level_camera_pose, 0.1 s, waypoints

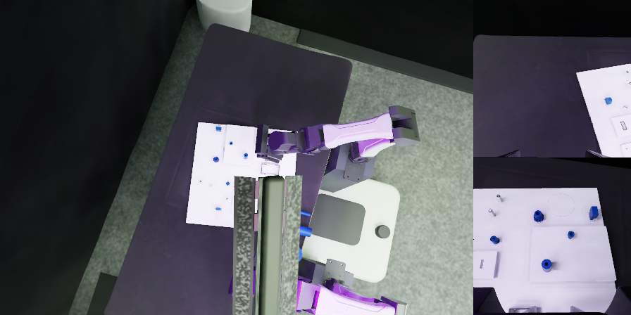R 106 1243 277, -67 74 7, 11 0 99, 38. L 21 1126 -110, -71 68 21, 28 0 96, 73. Camera 1338, 1 98 20, 100 -1 0
R527811319433574507511500599038 L505781222429568521528500596073

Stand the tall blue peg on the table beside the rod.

R521813318429570499497499600038
